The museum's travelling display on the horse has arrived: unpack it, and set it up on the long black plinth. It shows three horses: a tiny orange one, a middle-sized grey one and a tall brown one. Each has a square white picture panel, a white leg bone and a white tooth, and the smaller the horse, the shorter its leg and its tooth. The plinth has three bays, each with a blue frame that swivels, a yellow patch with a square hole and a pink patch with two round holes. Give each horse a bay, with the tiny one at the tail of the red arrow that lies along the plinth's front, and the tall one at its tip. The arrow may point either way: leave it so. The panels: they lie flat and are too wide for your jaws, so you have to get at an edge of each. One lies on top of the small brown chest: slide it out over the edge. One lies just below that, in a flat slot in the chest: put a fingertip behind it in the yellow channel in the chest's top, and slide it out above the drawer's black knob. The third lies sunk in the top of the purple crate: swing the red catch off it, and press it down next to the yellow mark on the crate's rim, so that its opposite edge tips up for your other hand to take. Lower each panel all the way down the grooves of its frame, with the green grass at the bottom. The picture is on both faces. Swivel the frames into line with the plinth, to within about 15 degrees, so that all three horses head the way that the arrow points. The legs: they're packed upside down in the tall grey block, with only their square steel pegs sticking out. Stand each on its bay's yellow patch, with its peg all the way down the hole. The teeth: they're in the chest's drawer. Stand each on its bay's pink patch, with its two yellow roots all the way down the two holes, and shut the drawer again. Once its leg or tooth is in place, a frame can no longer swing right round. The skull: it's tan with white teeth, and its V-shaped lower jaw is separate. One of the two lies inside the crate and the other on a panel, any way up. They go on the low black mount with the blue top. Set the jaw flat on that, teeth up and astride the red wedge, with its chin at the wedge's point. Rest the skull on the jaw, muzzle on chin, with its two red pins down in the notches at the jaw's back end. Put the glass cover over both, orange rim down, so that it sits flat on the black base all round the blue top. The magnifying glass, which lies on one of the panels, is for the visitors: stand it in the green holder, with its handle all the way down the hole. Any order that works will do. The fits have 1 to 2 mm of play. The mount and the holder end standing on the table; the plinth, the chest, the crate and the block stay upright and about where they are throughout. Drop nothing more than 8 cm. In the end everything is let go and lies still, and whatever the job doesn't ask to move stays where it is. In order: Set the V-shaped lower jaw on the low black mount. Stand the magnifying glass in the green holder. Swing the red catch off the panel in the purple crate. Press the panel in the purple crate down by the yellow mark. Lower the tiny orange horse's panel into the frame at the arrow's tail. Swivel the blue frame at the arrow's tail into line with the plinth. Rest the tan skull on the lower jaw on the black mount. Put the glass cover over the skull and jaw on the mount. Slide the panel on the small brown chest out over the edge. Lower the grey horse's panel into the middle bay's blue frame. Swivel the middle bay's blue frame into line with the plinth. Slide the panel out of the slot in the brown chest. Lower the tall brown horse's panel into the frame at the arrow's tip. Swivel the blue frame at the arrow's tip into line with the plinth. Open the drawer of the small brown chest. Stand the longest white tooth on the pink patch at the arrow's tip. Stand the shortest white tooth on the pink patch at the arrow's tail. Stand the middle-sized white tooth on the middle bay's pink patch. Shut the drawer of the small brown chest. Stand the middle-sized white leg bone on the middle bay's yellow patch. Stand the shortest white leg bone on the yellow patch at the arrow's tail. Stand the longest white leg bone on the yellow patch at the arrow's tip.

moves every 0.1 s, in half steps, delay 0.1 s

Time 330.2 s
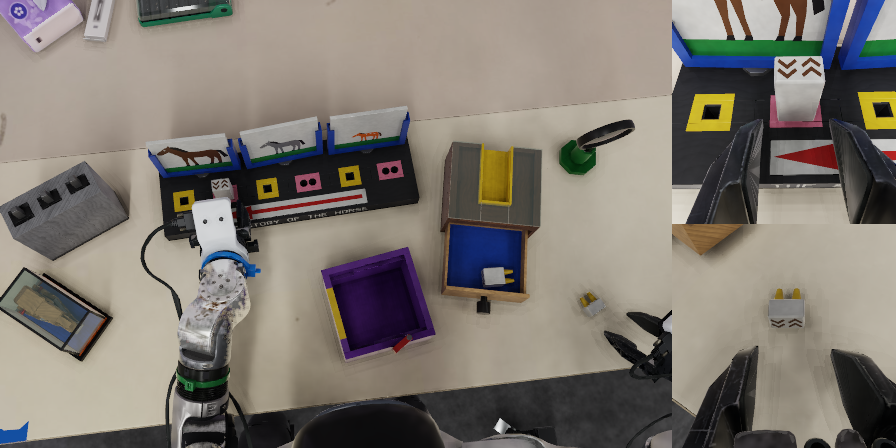C574 R595733283445558560577508563042e585685237 L457727323486551585599500517038e457713243

R506490487524510501500
R504492482524510501500
R504492484522510501500
R503492490516506500500
